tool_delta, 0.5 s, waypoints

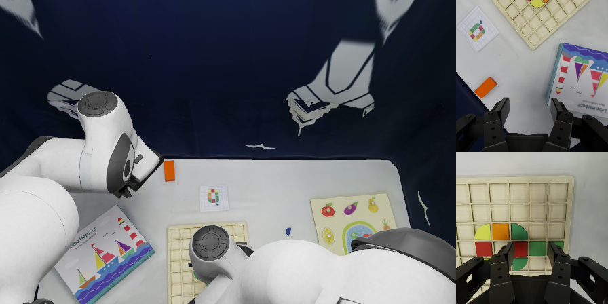R -30 1050 207, 0 100 0, 8 0 -100, 45. L -224 910 407, 1 100 -2, -59 -1 -81, 54. Camera 1103, 0 88 48, 100 0 0

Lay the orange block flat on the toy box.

R582419464499500500499 L477410589501498565499
